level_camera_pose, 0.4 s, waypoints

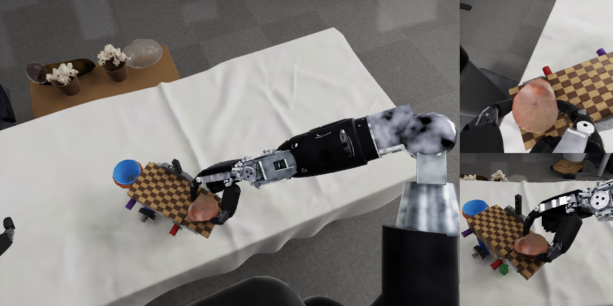R -50 607 176, -47 75 -46, -67 4 74, 54, tips 28 2 146, 17 77 143, 2 26 75, -14 30 76, -32 34 79. L -491 631 172, -19 60 78, -28 -79 54, 36, tips -16 18 141, -5 78 137, 6 33 70, 22 35 69, 39 39 70. Camera 764, 1 89 45, 100 -1 0
R487652294453575454433504574054t500500500i500500500m500500500r500500500l500500500 L377658293481560578472421554036t500500500i500500500m500500500r500500500l500500500

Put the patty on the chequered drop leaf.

R488654294454578457432501574007 L377658293481560578472421555040t500501500
